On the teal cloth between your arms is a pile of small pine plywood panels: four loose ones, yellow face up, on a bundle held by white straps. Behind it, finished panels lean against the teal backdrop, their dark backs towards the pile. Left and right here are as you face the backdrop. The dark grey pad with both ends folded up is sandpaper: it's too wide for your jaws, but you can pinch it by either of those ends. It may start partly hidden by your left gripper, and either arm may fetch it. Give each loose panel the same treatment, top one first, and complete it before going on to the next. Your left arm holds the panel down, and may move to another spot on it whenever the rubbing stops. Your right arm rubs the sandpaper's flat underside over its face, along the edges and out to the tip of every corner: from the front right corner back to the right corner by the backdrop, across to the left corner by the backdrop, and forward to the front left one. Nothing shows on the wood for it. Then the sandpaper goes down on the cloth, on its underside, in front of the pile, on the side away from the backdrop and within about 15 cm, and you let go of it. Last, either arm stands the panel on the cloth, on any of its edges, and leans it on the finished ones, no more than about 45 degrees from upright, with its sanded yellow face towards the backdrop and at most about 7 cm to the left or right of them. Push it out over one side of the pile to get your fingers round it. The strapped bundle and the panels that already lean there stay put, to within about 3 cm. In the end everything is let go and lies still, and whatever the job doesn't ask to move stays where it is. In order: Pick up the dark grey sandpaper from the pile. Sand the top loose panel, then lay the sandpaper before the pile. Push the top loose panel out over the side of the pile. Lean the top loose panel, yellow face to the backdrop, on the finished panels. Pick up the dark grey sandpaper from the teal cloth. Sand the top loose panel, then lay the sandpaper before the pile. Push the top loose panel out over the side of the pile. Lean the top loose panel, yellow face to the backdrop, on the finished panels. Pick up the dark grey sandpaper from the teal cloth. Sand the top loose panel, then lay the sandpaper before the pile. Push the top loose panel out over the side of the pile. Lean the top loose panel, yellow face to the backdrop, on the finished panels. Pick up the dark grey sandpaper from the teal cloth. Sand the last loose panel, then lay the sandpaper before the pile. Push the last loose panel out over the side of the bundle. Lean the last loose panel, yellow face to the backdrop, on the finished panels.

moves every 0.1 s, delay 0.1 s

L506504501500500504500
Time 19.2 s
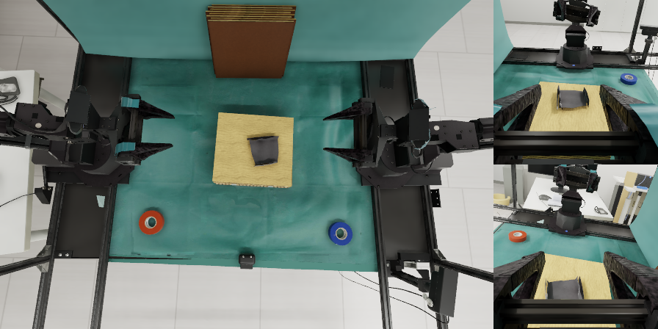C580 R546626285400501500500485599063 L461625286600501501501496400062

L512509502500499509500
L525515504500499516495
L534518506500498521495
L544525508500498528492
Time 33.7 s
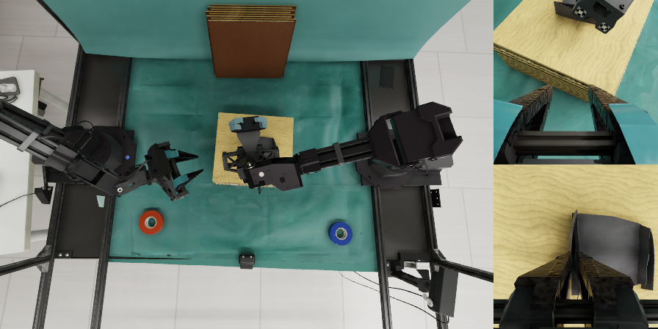C580 R505675287500588547599495511004 L470666275579551535539502408037

R505487502499499498498
R503482499499497500498
R506482491498488503498 L507503499500498500500
R510484484497480505498 L513506498500496500500
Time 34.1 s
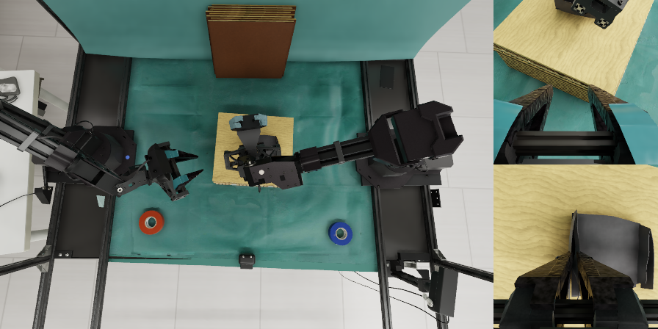C580 R508673288502588547599490514004 L471666274578551535540502408037

R515488477497472506498 L524510497500492500500
R518491472497467507498 L531513498500488500500
R519494469496465507498 L534513499499487499500
R519494470496465507498 L532513499499488499500
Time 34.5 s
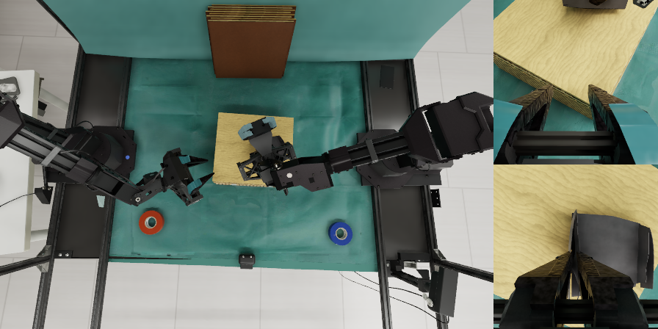C580 R515672281482590539587497548004 L480671273574551543549503413037

R520496471496466507498 L524509500499490499500
R521497471496466507498 L517506501500493499500
R520499471496467506498 L509507502500495499500
R520499471495468506498 L504509503
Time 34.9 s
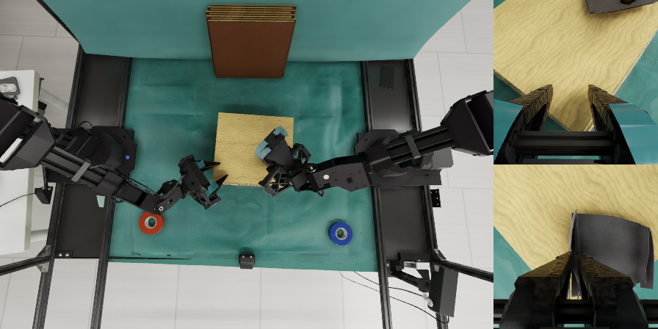C580 R522671273463590524561504580004 L487674272570551550556503417037

R516504475496474505498 L502510503
R512508479497480504498 L501510503
R507513485498488502498 L500509503
R503515490498494501498 L499507503
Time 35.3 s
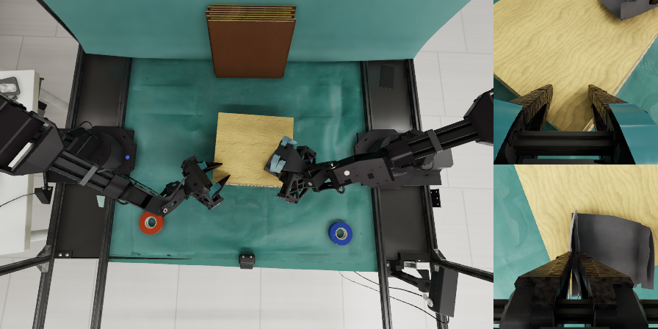C580 R527674268455588511539509592004 L488676272571549550557501418037

R501510492498497501498 L497508504
R501507493 L497508503
R501506493 L497508503
R501505493 L497508503
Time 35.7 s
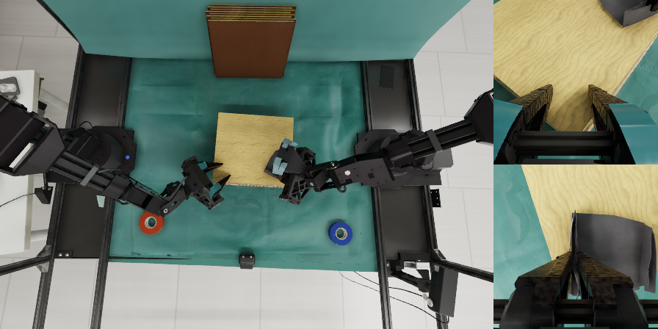C580 R527675267453588509537510593004 L488676272571549550557501418037

R501505494 L497508504
R501505494 L497508503
R501505494 L497508503
R501505494 L497508503
R501505494 L497508503
R501505494 L497508504
R501506494 L497508503
R501505494 L497508503
R502505494 L497508503
R501505494 L497508503
R504504485501499499498 L497508504
R507503476502499498498 L497508504
R509502469503498497498 L497508503
R508500467504497497498 L497508503
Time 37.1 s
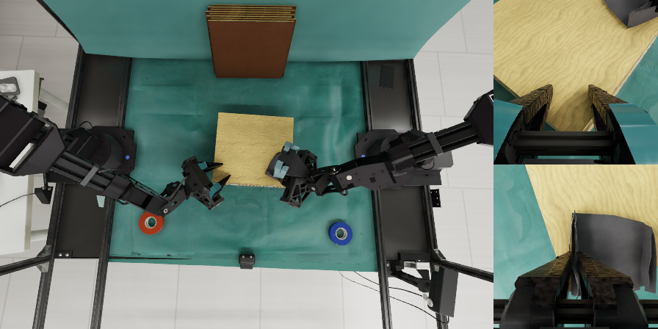C580 R528675263454588512538507592004 L488676272571549550557501418037

R507497486503495498498 L497508503
R506493506501492499498 L497508504
R504495528500491500498 L497508503
R503498544499492501498 L497508503
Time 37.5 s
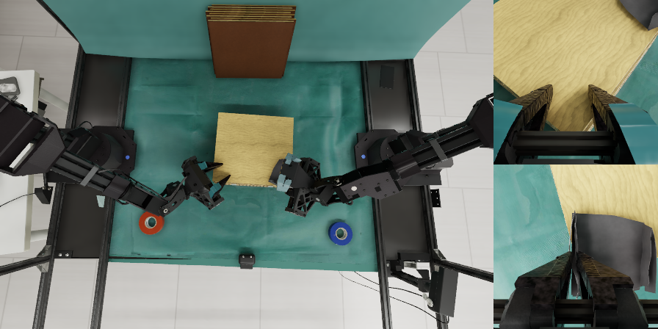C580 R531674263455589510529504596004 L488676272571549550557501418037

R502502551499493501498 L497508504
R503505550498492500498 L497508504
R504504550498494500498 L496508503
R504502551498496500498 L497508503
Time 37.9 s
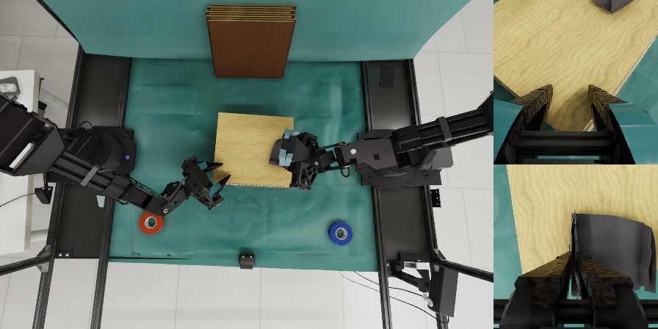C580 R531675280454589504516504599004 L488676272571549550557501418037

R505502551498497500498 L497508503
R505502552498497500498 L497508503
R506503552498498500498 L497508503
R505502552498498500498 L497508503
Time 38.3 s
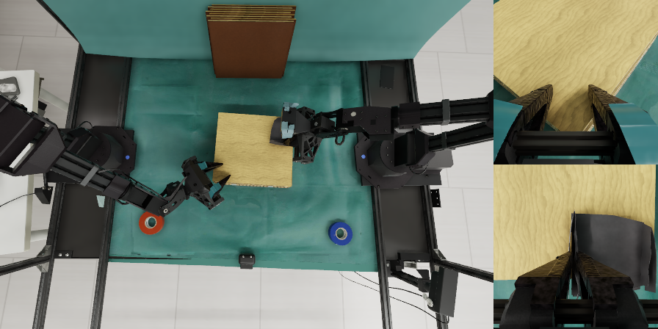C580 R533675298453588500508504600004 L488676272571549550557501418037

R503502541498499499498 L497508503
R501501533498500499498 L497508503
R501496519 L497508503
R500489511 L497508503
